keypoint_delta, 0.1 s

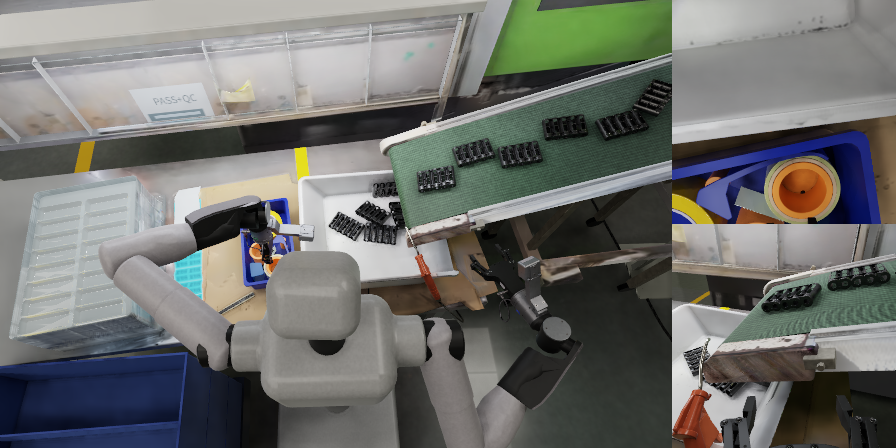R 390 1012 449, -37 24 90, 92 0 38, 70. L -231 1181 526, 0 100 -1, -1 -1 -100, 30. Camera 1287, -2 88 48, 100 2 0

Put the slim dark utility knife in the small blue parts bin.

L452478464512499502497500491
